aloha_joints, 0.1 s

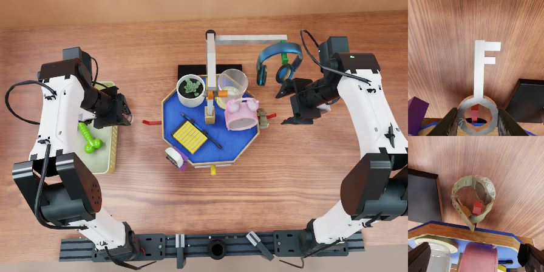R joints -1 105 89 -73 -30 80, 345 -180 165, 4 49 -87, -99 -12 -11, 73. L joints 9 106 90 -77 22 -82, 339 246 149, 1 -37 -93, 100 4 -1, 31. Camera 33 31 895, 32 0 -95, -2 -100 -1
[0.165, 1.857, 1.578, -1.351, 0.383, -1.429, 0.34, -0.023, 1.825, 1.547, -1.273, -0.518, 1.388, 0.78]

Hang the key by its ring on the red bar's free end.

[0.162, 1.842, 1.530, -1.319, 0.418, -1.439, 0.00, -0.023, 1.825, 1.547, -1.273, -0.518, 1.388, 0.78]
